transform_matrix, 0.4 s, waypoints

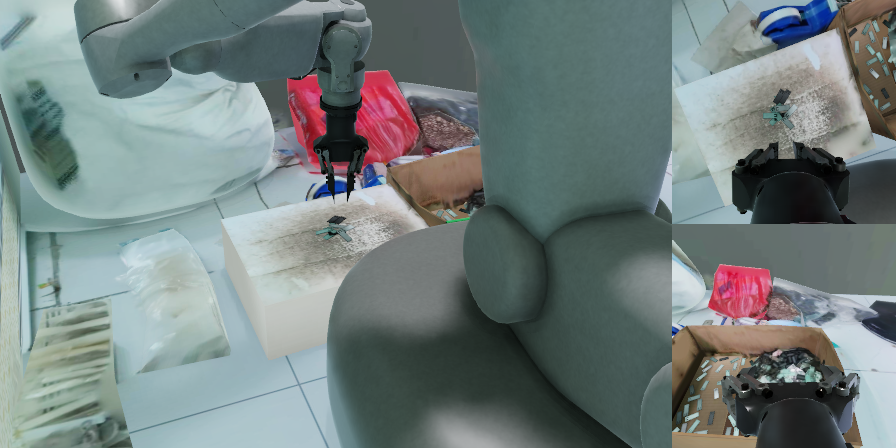R 418 -324 251, 78 23 -58, 29 -96 0, 97. L 337 190 225, 1 0 -100, -14 -99 0, 21. Camera -647 389 844, 81 -16 -56, -19 -98 0
right matrix: 0.554 0.287 0.782 0.418 0.166 -0.958 0.234 -0.324 0.816 0.000 -0.578 0.251; gripper: 0.097
left matrix: 0.990 -0.142 0.009 0.337 -0.141 -0.990 -0.004 0.190 0.009 0.003 -1.000 0.225; gripper: 0.021

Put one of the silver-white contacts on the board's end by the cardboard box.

left matrix: 0.957 0.292 0.007 0.347 0.292 -0.957 -0.005 0.183 0.005 0.007 -1.000 0.178; gripper: 0.020
